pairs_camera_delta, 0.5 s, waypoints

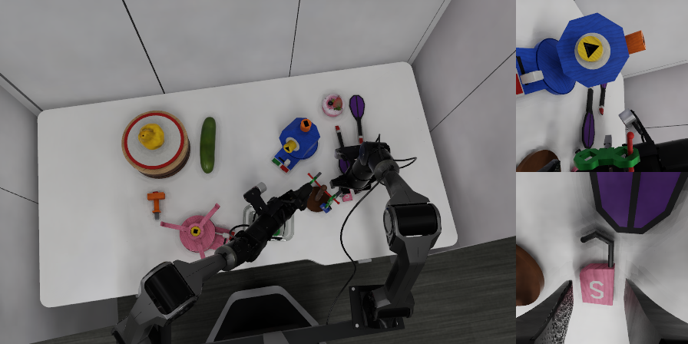R 262 54 1266, -11 46 88, 97 -14 20, 37. L 108 51 1149, 63 -58 51, 47 -25 -85, 74. Camera 1257, 0 -27 -96

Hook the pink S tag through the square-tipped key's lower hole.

R: position x=-1 y=+4 z=+6 rotation rx=+0.4 ry=-0.1 rz=-0.4 grip=-1 | L: position x=+0 y=+0 z=+0 rotation rx=-0.1 ry=+0.1 rz=-0.1 grip=+1
